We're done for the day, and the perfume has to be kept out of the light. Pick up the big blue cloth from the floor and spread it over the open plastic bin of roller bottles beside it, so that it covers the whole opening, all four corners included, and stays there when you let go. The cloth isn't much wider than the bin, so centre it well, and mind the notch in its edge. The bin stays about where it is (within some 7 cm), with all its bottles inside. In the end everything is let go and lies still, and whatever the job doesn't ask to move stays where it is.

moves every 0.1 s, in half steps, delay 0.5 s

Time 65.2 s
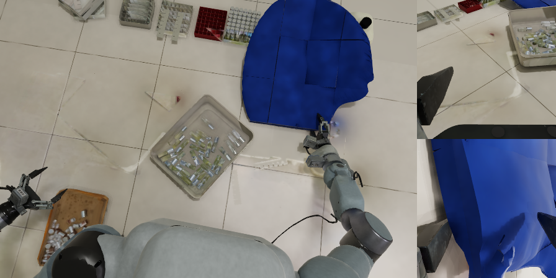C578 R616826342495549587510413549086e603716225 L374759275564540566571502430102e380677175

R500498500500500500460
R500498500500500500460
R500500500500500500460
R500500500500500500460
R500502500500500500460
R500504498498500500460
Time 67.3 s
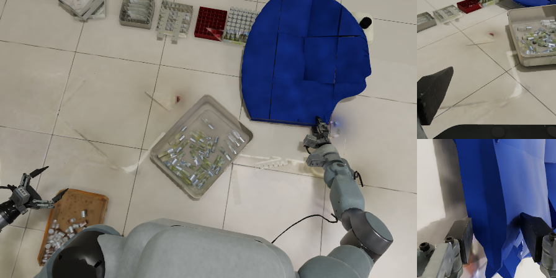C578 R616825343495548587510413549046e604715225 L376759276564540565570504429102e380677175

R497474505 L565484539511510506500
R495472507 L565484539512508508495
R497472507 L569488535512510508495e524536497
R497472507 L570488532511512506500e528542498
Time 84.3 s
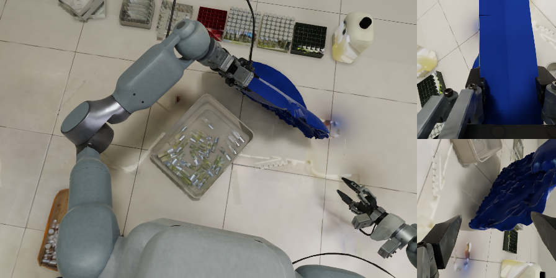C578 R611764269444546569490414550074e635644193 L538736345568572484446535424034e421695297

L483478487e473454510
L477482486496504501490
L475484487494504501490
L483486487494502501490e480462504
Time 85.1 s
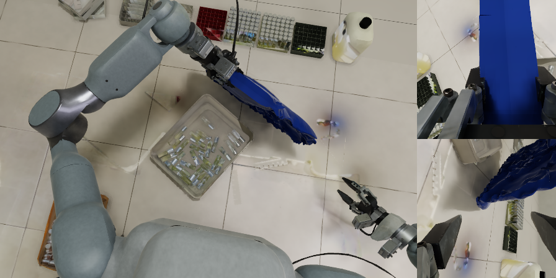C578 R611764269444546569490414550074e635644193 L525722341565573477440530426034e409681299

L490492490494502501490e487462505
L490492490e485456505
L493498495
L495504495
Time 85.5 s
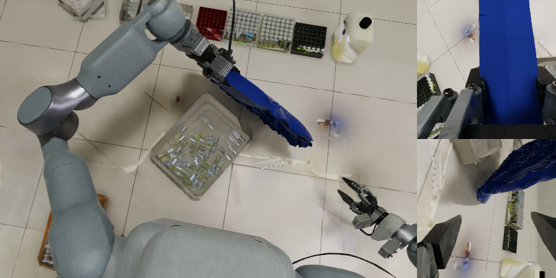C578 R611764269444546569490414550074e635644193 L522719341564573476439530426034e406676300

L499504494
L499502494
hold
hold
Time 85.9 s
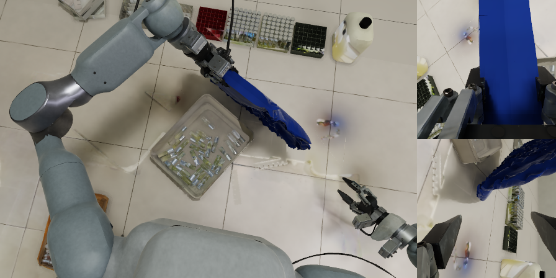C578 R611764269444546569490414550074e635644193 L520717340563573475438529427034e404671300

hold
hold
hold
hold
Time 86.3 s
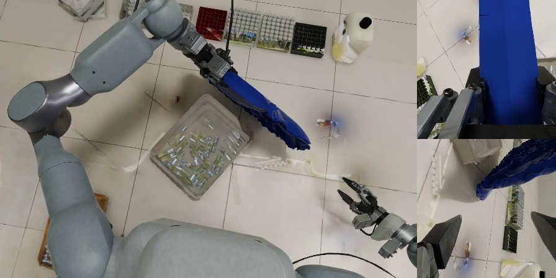C578 R611764269444546569490414550074e635644193 L520718339563573474438528427034e404671300

L492498491
L484498481500496500490
L472498463500494500490
L465498448500494500490e439482464
L461498439500496500490e434480457
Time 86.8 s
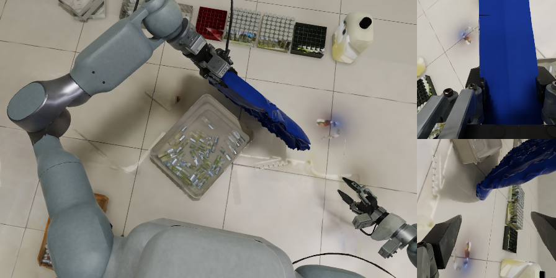C578 R611764269444546569490414550074e635644193 L520718339563573474438527427034e403670300

L455502434500496502490
L463504442
L465512442500498500490
L465514440
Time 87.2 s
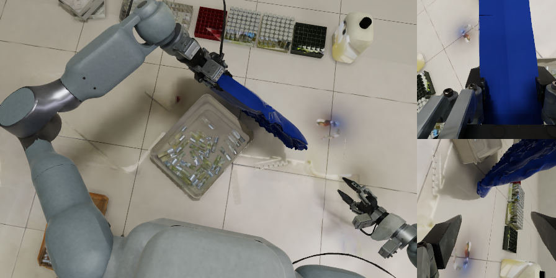C578 R611764269444546569490414550074e635644193 L515717336565573476441527424034e397670296

L466516444500498500490
L470522445
L467530441
L470532447500500500490
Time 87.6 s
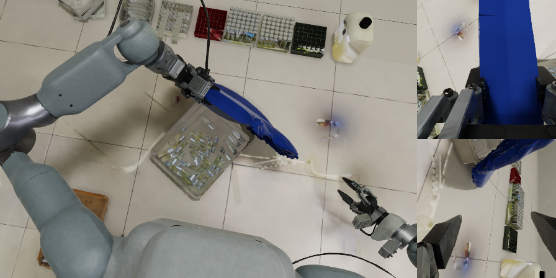C578 R611764269444546569490414550074e635644193 L507718325565573479444527421034e385667287

L471538449
L470544447
L471544451
L476548452502502498490
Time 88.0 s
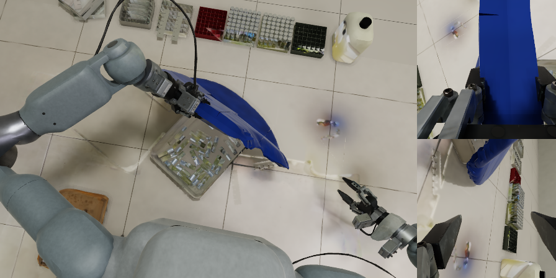C578 R611764269444546569490414550074e635644193 L500721316566573481446528420034e377666278

L474552452
L474552452
L476550456502500500490
L476556456504500497490
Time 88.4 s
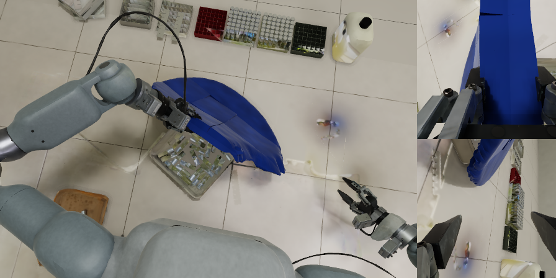C578 R611764269444546569490414550074e635644193 L494728307566573482447528420034e370665268

L476554456
L479554457504502497490
L479558457507502494490
L478554454503502495490
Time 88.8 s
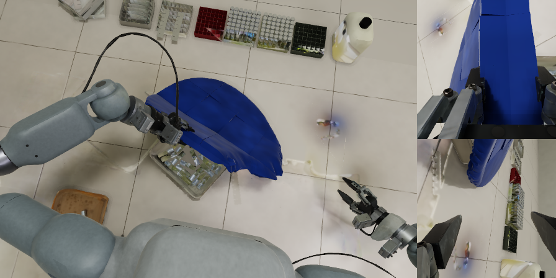C578 R611764269444546569490414550074e635644193 L489737300567572484448531420034e366663261

L478554455507502492490
L477558458512502491490
L476558456509502494490
L479558457510502490490
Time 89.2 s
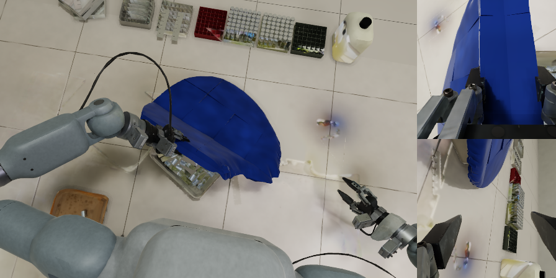C578 R611764269444546569490414550074e635644193 L484749294570571488449537422034e363661254

L477560460516502487490
L475558458512500489490
L477558458516500488490
L477560458523502483490
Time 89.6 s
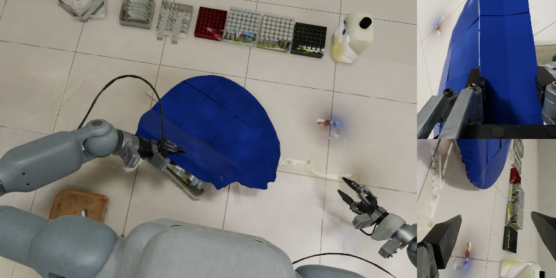C578 R611764269444546569490414550074e635644193 L480758288573568493451545425034e362659250

L482550461512502489490
L482552461512500487490
L485552466525500481490e507552496
L476568456527502482490e513568493
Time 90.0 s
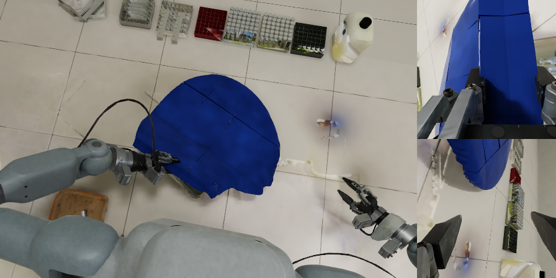C578 R611764269444546569490414550074e635644193 L477768283579561501456559432034e361659248

L475566458527502482490
L484542475514500489490
L484540475511500492490
L487534478516500488490
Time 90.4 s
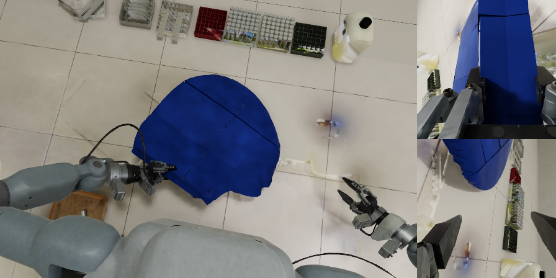C578 R611764269444546569490414550074e635644193 L474776279586550510464574443034e362664249

L488542472516502488490
L489530476509502494490
L492524481505502497490
L494520483507502494490
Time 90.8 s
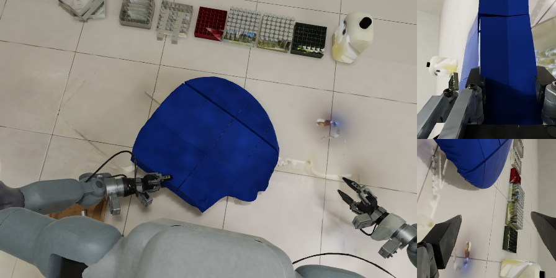C578 R611764269444546569490414550074e635644193 L470786274591538517473586456034e365676248

L496522482509502494490
L496520480507502496490
L496516482504502497490
L497514484503502495490
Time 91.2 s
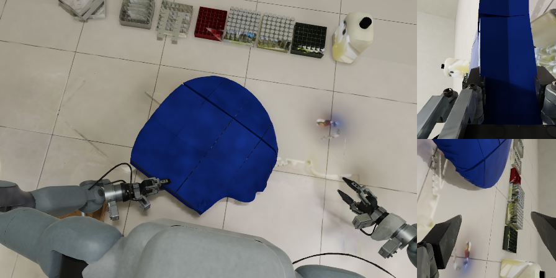C578 R611764269444546569490414550074e635644193 L468791271593529521479591465034e368684248

L497516484507502494490
L498516482505502497490
L499512484
L501504487
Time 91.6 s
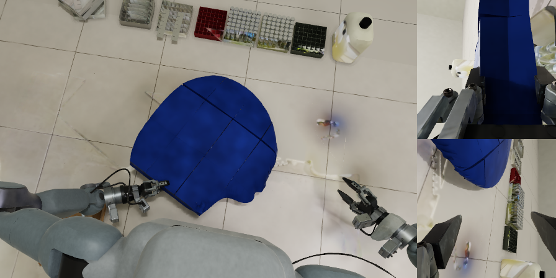C578 R611764269444546569490414550074e635644193 L467794270594524522483594471034e370689248

L504502489
L504502489
L504502489
L502500491
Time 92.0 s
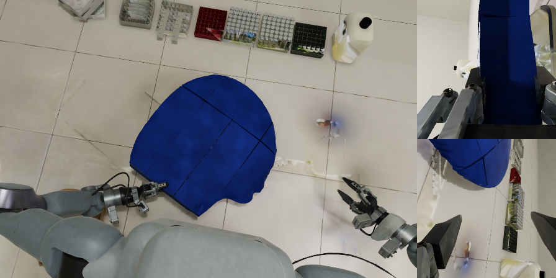C578 R611764269444546569490414550074e635644193 L466796269595521523485596474034e372693247

L501500496
hold
hold
hold
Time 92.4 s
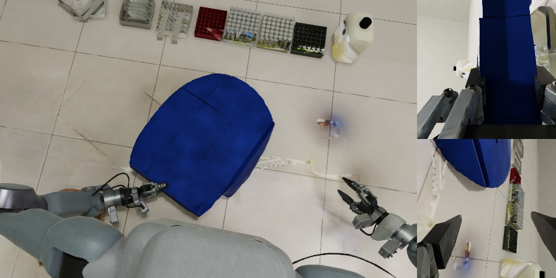C578 R611764269444546569490414550074e635644193 L466796269595521523485595474034e372693247

L500512498504500497490
L499524496505500497490
L495534495505500497490
L491532498505500497490
L492530500506500499490
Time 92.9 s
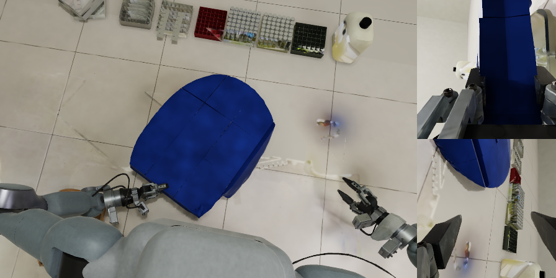C578 R611764269444546569490414550074e635644193 L467796268595521522485595474034e373694247

L492520502
L492516502
L495516503502498500490
L496518501504498499490
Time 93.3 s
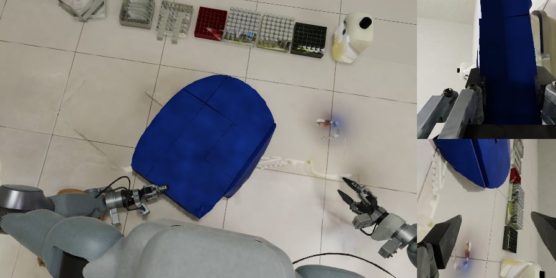C578 R611764269444546569490414550074e635644193 L467800267596516523489597477034e376699246

L496518501
L494516501
L495514503502500500490
L495510503502500500540e505510487
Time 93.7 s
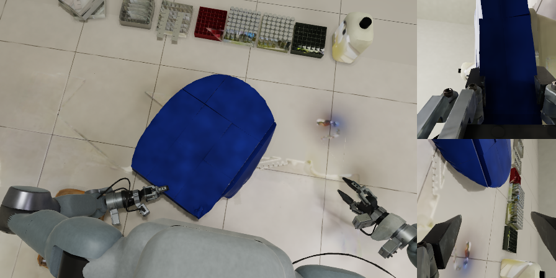C578 R611764269444546569490414550074e635644193 L466803267596515523490597479034e379703246

L495508503500500502540e499504486
L495506503500498502537
L497502505500498502518
L496502503500500502505
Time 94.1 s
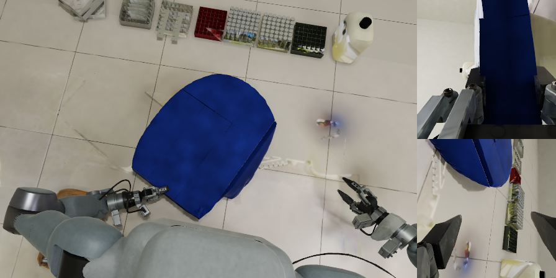C578 R611764269444546569490414550074e635644193 L466805266596513524491598481034e381706245

L497502505
L495502505
L497502505
hold
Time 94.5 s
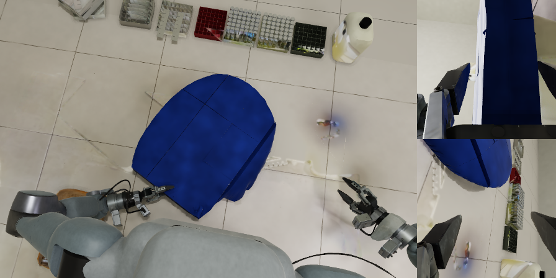C578 R611764269444546569490414550074e635644193 L466806266596513524491598482072e382707243

hold
hold
hold
L476498493
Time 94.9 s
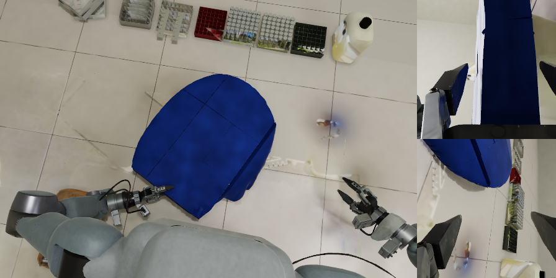C578 R611764269444546569490414550074e635644193 L466807266596513524491598482074e382707243

L454498487
L432500479
L429502472
L435502475
L438490476
L436476479e477476476
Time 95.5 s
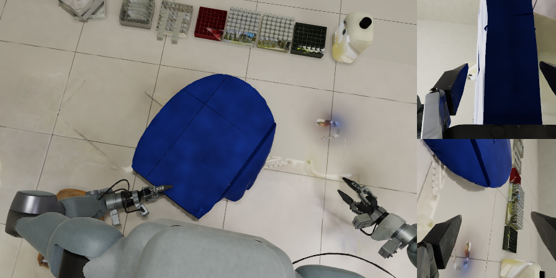C578 R611764269444546569490414550074e635644193 L463806266596513524491598482074e381707243

L444476479e477476476
L454452487
L459426488
L463426487
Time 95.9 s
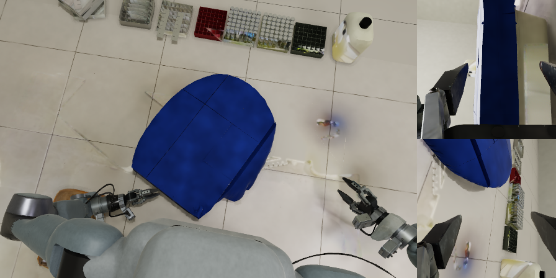C578 R611764269444546569490414550074e635644193 L450805263596513524491598482074e379705241

L477440488
L496466491
L501486496
L506496499
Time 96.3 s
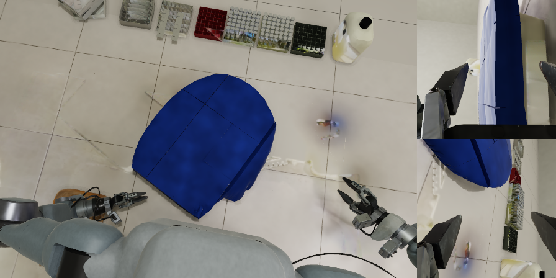C578 R611764269444546569490414550074e635644193 L439798260596514523490598482074e374698238

hold
Le500502490
Le500502490
hold
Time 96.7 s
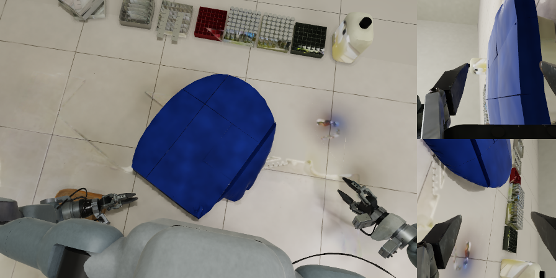C578 R611764269444546569490414550074e635644193 L434788258596514523490598482074e368688239

L504500497
hold
hold
hold
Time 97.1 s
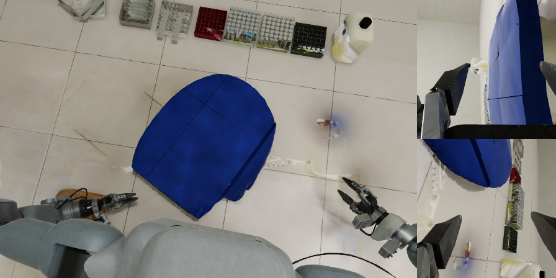C578 R611764269444546569490414550074e635644193 L434788258596514524490598482074e368688238

hold
hold
hold
hold
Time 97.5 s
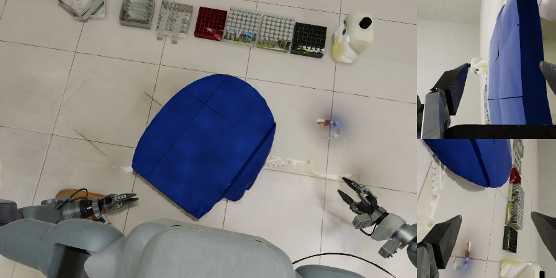C578 R611764269444546569490414550074e635644193 L434788258596514524490598482074e368688238

hold
hold
hold
hold
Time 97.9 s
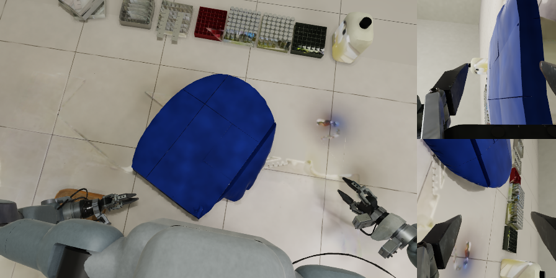C578 R611764269444546569490414550074e635644193 L434788258596514524490598482074e367688238

hold
hold
hold
hold
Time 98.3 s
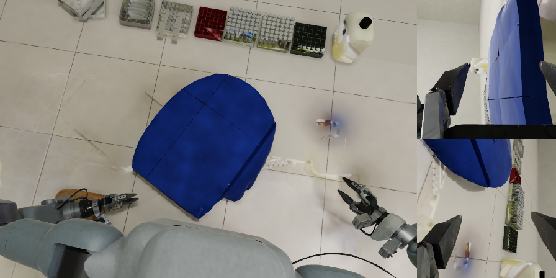C578 R611764269444546569490414550074e635644193 L435788258596514524490598482074e367688238

hold
hold
hold
hold
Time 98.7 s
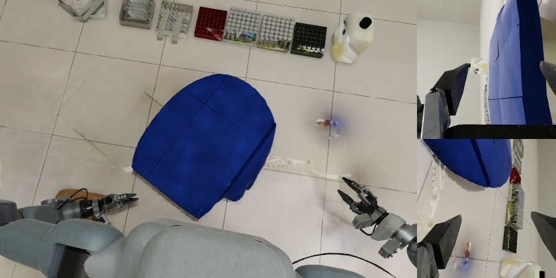C578 R611764269444546569490414550074e635644193 L435788258596514524490598482074e367688238

done
